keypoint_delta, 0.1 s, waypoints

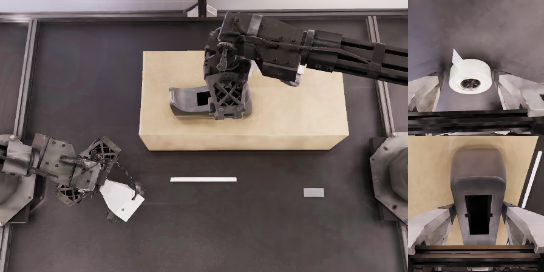R 25 635 269, -3 100 0, 7 0 -100, 54. L -260 802 162, -29 93 23, -62 1 -79, 60. Camera 815, -1 96 28, 100 1 0

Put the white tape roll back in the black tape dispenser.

R502501505503500506505500493 L499502500512499516487499485
